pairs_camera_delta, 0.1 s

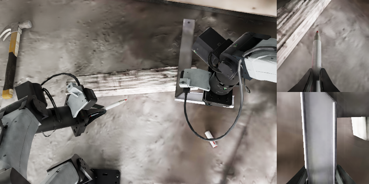R 203 17 686, -3 40 92, 19 -90 40, 32. L -110 53 695, 80 -12 59, 47 74 -48, 11. Camera 715, -18 -39 -90

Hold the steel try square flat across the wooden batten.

R: position x=+6 y=+0 z=-38 rotation rx=+2.4 ry=-8.2 rz=+1.9 grip=-32 | L: position x=+11 y=+14 z=+9 rotation rx=+3.8 ry=+5.5 rz=+2.0 grip=-11
